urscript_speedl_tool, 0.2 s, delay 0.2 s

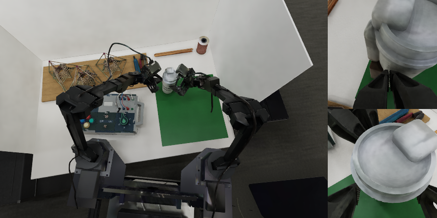R 62 858 435, -69 63 36, 46 -2 89, 67. L -11 868 452, 69 65 32, 42 0 -91, 0. Camera 995, 1 95 31, 100 -1 0

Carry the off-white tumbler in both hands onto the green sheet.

speedl(in_tool([-0.008, 0.035, -0.005, 0.01, 0.01, -0.01]), a=5) # right
rq_move(89) # right
speedl(in_tool([-0.012, -0.027, -0.008, 0.00, 0.00, 0.00]), a=5) # left
rq_move(255) # left
